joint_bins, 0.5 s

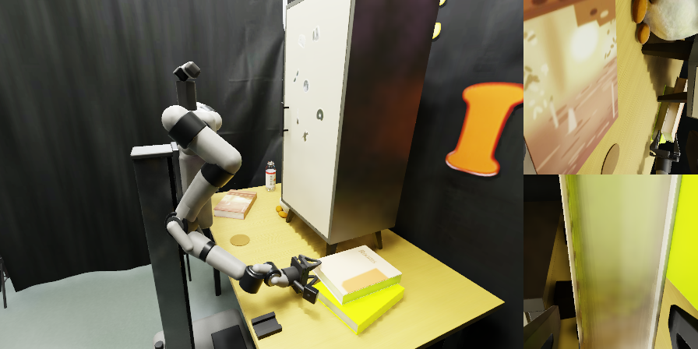R joints 45 -5 38 -113 84 47 -20, 331 -304 62, 99 7 -13, -13 -1 -99, 60. L joints 4 106 -59 -90 124 17 -70, 171 438 126, 67 -57 -47, 36 -30 88, 89. Camera -110 -893 672, 35 87 -34, 93 -37 0

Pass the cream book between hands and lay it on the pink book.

119 131 122 135 127 121 131 50 127 128 127 128 128 127 127 254
